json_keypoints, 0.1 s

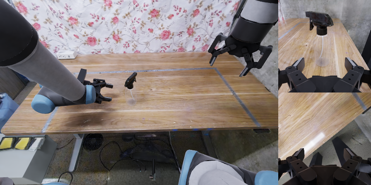R 336 -249 317, 5 0 -100, -66 -75 -3, 85. L 457 183 101, 4 -94 -34, -100 -4 0, 85. Camera -13 53 575, 70 -2 -72, -4 -100 -1
{"right": {"points": [329.8, -249.0, 436.6, 370.0, -209.3, 318.4, 301.2, -288.5, 315.0]}, "left": {"points": [452.7, 295.3, 141.8, 404.6, 180.6, 100.7, 509.5, 184.4, 101.3]}}

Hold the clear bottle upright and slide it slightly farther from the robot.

{"right": {"points": [329.8, -249.0, 436.5, 370.0, -209.3, 318.3, 301.2, -288.4, 314.9]}, "left": {"points": [452.5, 293.3, 138.9, 404.2, 178.5, 98.5, 509.1, 182.5, 98.1]}}
